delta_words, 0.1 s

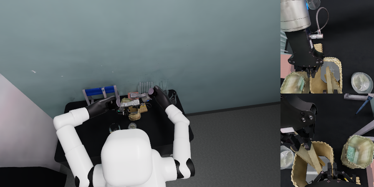R -74 1045 670, -69 73 -5, -16 -9 98, 3. L -109 1013 600, 34 89 31, 20 25 -95, 16. Camera 1213, -1 79 62, 100 1 0

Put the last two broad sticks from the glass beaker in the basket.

R right 0 tipaway 0 close 3 L left 5 up 11 near 5 open 1
